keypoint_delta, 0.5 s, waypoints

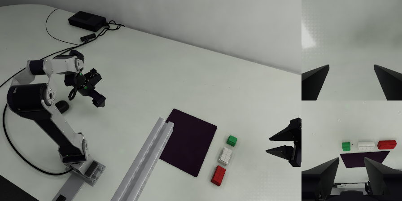R 409 594 281, -48 83 29, -55 -4 -83, 52. L -239 645 518, 20 97 17, -74 3 67, 88. Camera 718, 0 78 62, 100 0 0

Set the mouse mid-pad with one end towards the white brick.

R501497503506495513501502505 L341494486489498499487506497
